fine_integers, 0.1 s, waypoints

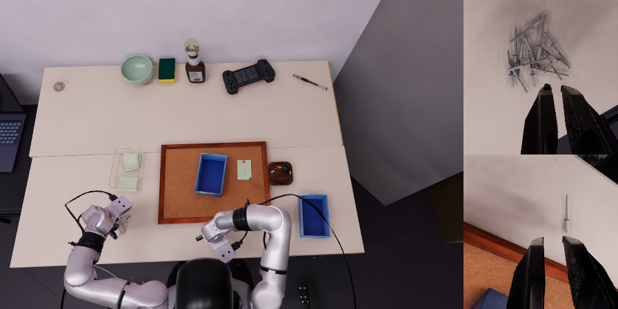R 182 -4 64, -1 0 -100, -51 86 0, 16. L 228 327 59, -1 -2 -100, -67 -74 2, 8. Camera 67 -46 1130, 35 -2 -94, -3 -100 1
18223,-381,6397,8345,-30155,24,1578,22752,32697,5912,29134,-11173,-55,761

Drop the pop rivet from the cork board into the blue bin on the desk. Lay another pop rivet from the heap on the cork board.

18386,826,6252,9009,-30052,57,1621,23000,35366,6033,29823,-9661,-170,692
